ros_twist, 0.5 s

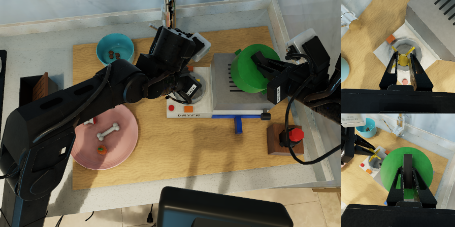R 481 -120 238, 64 57 -52, 67 -75 1, 14. L 482 38 145, 52 -35 -78, -59 -81 -3, 16. Camera 208 44 702, 30 4 -95, 13 -99 0

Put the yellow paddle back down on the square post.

right_twist: {linear: {x: 0.000, y: 0.000, z: 0.000}, angular: {x: 0.00, y: 0.00, z: 0.00}}
right_gripper: {position: 0.000}
left_twist: {linear: {x: 0.005, y: -0.011, z: -0.039}, angular: {x: 0.07, y: 0.10, z: -0.01}}
left_gripper: {position: 0.000}
